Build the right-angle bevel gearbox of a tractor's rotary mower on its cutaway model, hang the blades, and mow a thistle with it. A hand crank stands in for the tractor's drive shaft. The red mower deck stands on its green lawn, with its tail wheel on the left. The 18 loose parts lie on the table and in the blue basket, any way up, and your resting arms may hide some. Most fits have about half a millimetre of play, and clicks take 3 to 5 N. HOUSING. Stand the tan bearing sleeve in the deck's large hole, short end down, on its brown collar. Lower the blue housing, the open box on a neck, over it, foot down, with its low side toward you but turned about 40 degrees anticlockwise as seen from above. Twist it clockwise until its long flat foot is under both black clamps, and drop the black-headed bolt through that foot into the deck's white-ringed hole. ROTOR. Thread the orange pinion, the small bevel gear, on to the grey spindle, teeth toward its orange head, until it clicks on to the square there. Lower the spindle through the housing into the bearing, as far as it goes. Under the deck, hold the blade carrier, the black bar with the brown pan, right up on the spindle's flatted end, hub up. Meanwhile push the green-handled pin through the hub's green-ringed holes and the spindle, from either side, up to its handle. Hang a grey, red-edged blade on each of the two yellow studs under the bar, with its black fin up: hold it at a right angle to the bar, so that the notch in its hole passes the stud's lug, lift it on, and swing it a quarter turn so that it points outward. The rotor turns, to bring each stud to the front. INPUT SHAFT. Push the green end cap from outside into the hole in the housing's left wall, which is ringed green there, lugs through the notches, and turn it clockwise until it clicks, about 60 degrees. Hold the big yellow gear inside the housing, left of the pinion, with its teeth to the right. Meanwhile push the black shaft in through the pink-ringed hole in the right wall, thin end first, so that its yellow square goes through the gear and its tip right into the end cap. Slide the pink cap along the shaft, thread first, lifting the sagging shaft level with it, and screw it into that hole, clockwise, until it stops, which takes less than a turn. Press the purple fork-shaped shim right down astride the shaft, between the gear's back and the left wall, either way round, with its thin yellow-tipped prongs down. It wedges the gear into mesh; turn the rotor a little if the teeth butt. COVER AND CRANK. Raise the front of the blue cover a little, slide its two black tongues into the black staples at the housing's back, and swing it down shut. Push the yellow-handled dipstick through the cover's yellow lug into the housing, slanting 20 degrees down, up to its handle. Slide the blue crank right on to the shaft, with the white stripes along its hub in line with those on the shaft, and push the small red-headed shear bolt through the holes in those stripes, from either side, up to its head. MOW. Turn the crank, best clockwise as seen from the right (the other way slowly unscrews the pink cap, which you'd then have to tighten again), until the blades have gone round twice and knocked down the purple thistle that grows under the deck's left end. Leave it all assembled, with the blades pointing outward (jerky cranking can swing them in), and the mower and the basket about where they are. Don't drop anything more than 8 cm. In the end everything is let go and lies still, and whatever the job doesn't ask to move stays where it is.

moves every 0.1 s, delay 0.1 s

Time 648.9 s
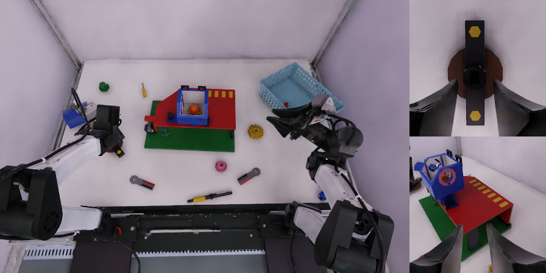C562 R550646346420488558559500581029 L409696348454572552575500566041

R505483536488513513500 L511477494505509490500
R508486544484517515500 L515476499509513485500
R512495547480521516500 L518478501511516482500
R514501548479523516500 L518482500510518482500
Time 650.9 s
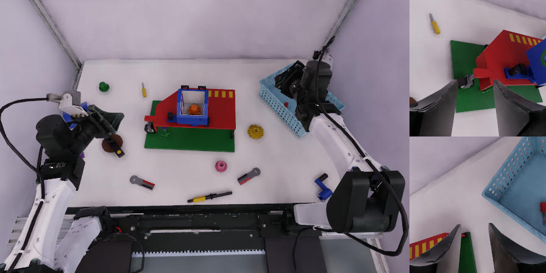C562 R569654386506539592585546475033 L431653349535516592586456475041

R523528490480524503500 L521481496527524511500
R525527488481524503500 L520483494527524511500
R527527486481525502500 L517486491526523511500
R528528485481525502500 L515487488526523511500
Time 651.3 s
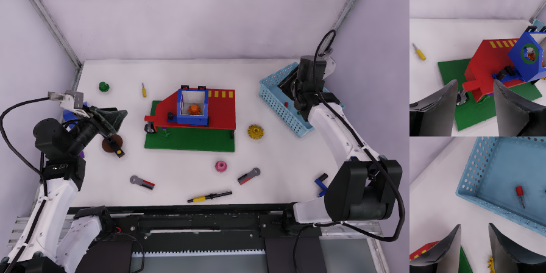C562 R575660384524555580576541450033 L435646349550500587583470452041

R530528487482525500500 L508492484525524511500
R533529487482526499500 L502496481525525511500
R536531490482526497500 L496506477520524511500
R540532491483527496500 L495512472516524512500
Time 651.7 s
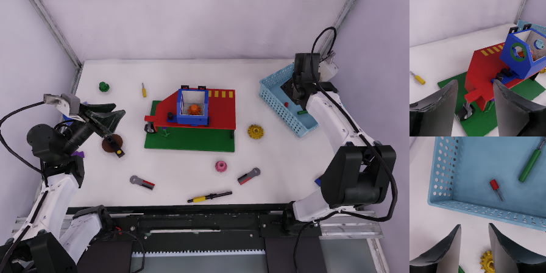C562 R583668383539566564564530429033 L433644348563487577576487436041

R541534496484526495500 L501509473511519511500
R541535497485524495500 L506507477508515509500
R535530498488520495500 L509506482505511506500
R534530499489518494500 L507509487502507504500
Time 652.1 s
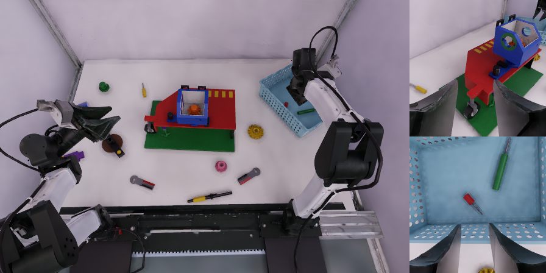C562 R593678385554572544547517414033 L432643343574485566567500425041

R532528499490516494500 L504513491499505502500
R529525500492514494500 L502515493497503501500
R526524498492513495500 L501514495496502501500
R522520495493511495500 L499509498497501500500
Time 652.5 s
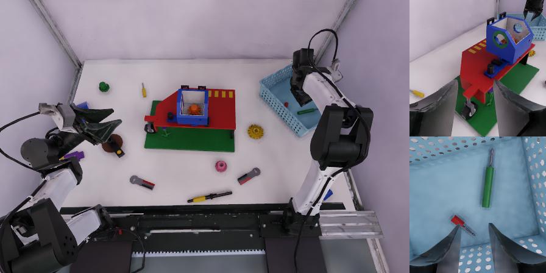C562 R601686387561573531537509407033 L434645341576486563564501423041

R519515496494510495500 L499505500
R517513495495508496500 L499503501
R513510494495506496500 L499502501
R512509493495506496500
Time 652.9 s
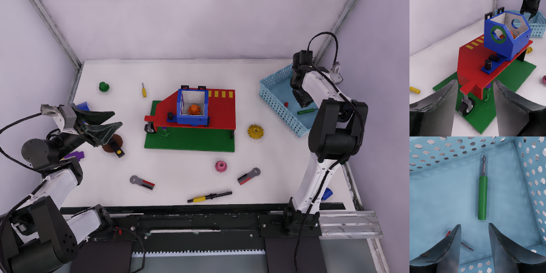C562 R605690388564573526531506405033 L434646341577487563563500422041

R511508493495505496500
R511508494496505496500
R512510493495505497500
R512510493495505497500
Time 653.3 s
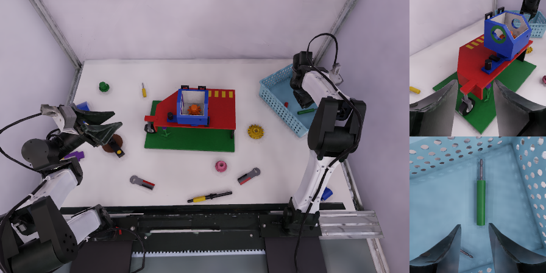C562 R606692388565572523529504404033 L433646341577487563563500422041

R511508494495505497500
R509506493496504497500
R506503492496503497500
R506502492496503497500
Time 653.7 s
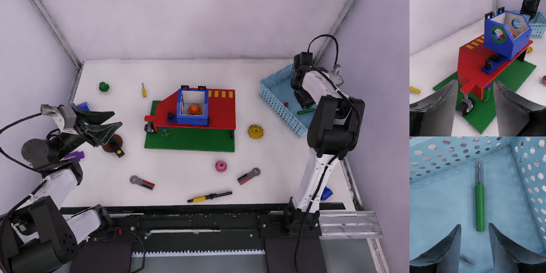C562 R607694388566572521527503404033 L433646341577487563563500422041

R506502492496503497500
R506502492497502497500
R505502493497502498500
R503502494498501498500
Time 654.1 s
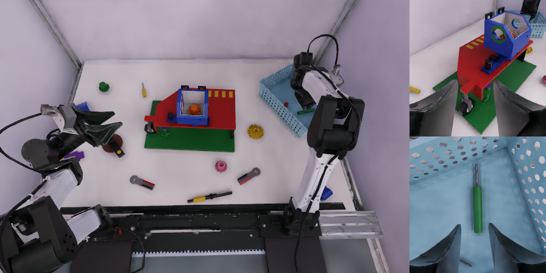C562 R609693388568571519525502403033 L433646341577487563563500422041

R501503495
R500503497
R499504497
R498504498
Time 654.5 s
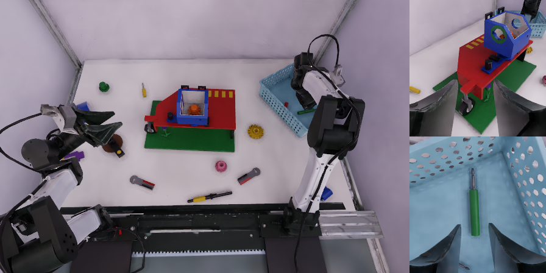C562 R609693387569570518525501403033 L433646341577487563563500422041

R498504498
R499503498
R499502499
hold
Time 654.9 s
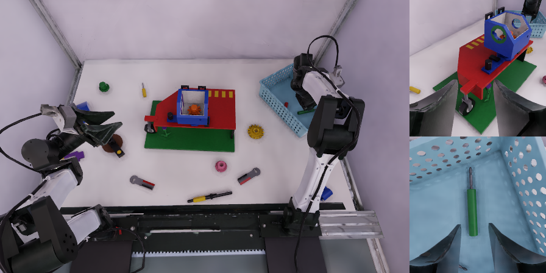C562 R609694386569571517525499403033 L433646341577487563563500423041

R499499502
R500499502
hold
R500499502
R500499502
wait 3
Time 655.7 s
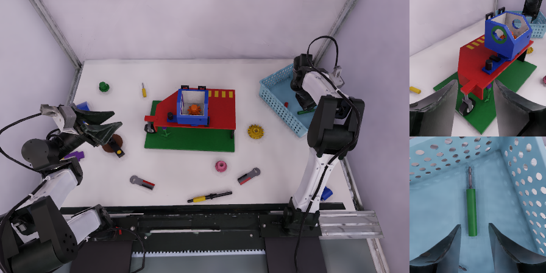C562 R609694386569570517525500403033 L433646341577487563563500423041

hold
R502508503497498502500
R504516505494497503500
R504519506493496503500
R505519507495497503500
R505513505497498502500
R505507507
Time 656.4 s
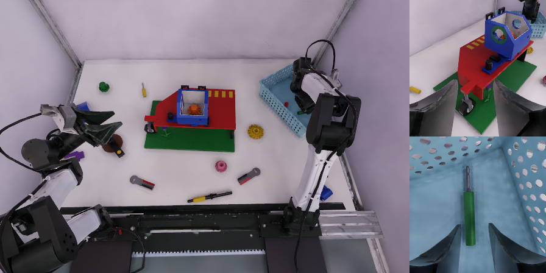C562 R611701386568572513525493404033 L433646341577487563563500423041

R505505509
R505505509502499501500
R503503508
R503504508
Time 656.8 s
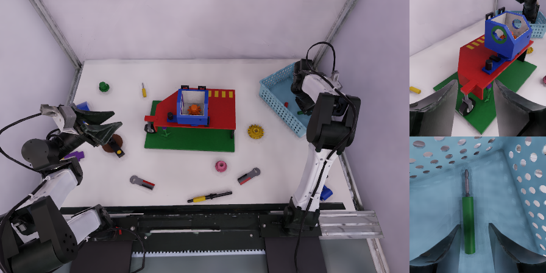C562 R613703387568572513525494403033 L433646341577487563563500423041

R503506507
R503507506
R502506504
R501504504
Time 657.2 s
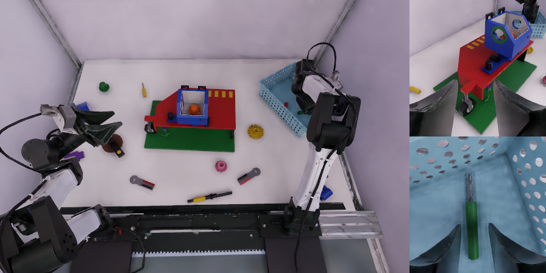C562 R614704388569572514525495403033 L433646341577487563563500423041

R499503503
R499503503
R498503503
R499503502
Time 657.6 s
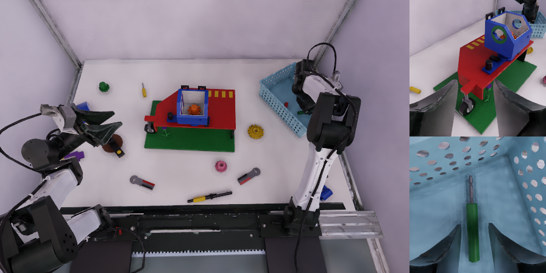C562 R614704388568572514525495403033 L433646341577487563563500423041

R499501502
R500499502
R500498502
R500497503
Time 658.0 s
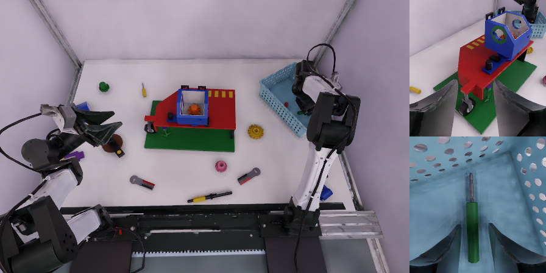C562 R614706388567573514526494404033 L433646341577487563563500423041

R500497503
R501497502
hold
hold
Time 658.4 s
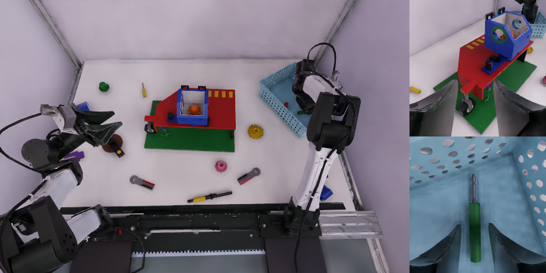C562 R614705389567573515526495404033 L433646341577487563563500423041

hold
R500500499500501500467
R500500500500501500467
R500500500500501500478
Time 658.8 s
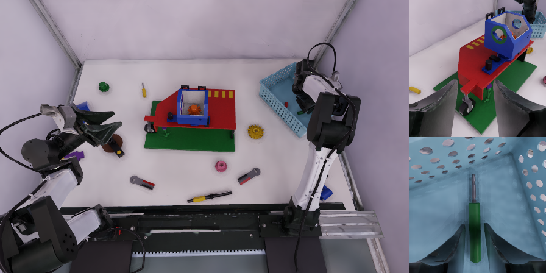C562 R614705389567573515526495404013 L433646341577487563563500423041

R500500500500501500488
R500500499500501500488
R500500498499501500488
R500500498
hold
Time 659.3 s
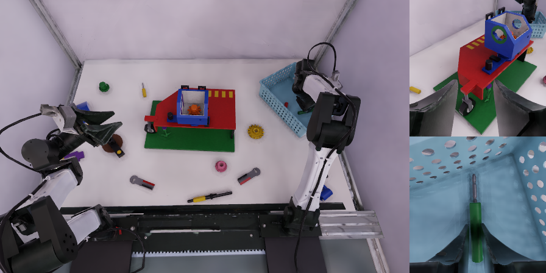C562 R614705389567573515526495404013 L433646341577487563563500423041

hold
hold
hold
hold
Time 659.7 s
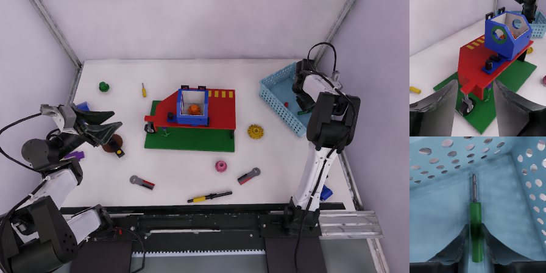C562 R614705388567573514526495403013 L433646341577487563563500423041

hold
R494485502501499498490 L505487508498498495500
R488469503 L510474515496497490500
R480453499502498495490 L516463522491495484500
R473440496503497493490 L520453525488494481500
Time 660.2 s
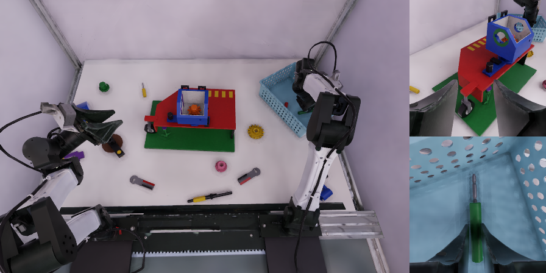C562 R613702389567573513525494403013 L435644344575484565565493424041

R469430494508496489490 L520453524484491478488
R471419496515496486490 L520458523481489477488
R476420495518497485490 L518467519479489479491
R480431491517498486490 L515473516479489481500
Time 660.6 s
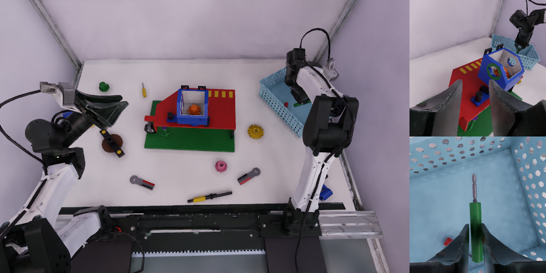C562 R602684389572565524531500405013 L443631350567479571565472430030

R483445491515498488490 L512478512481490484500
R480456494514497491490 L511480507483491486500
R475459497515496494490 L513479503484491488500
R470457500517495496490 L514477500485492489500
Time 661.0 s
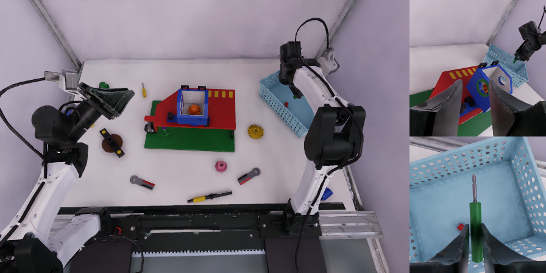C562 R596671388575556534535509407013 L447628353558485580566450443030

R466457502518493498490 L514475495486491490500
R464458503518492501490 L512477492486491490500
R464460504518492502490 L511480490486491491500
R475470503514494502490 L507483492490493493500
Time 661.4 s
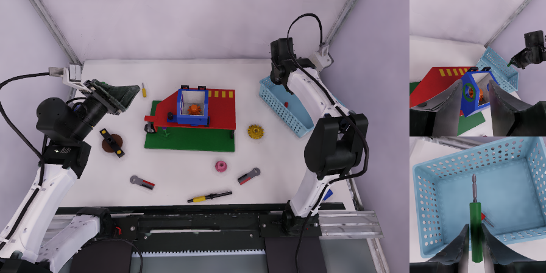C562 R585660389572551548543522412013 L451624352551492586565437456030

R472473503513493503490 L507484494491493494500
R469474503512492505490 L507484495491493495500
R461471504514489507490 L511481494491493495500
R467475503512491506490 L509479494495495496500
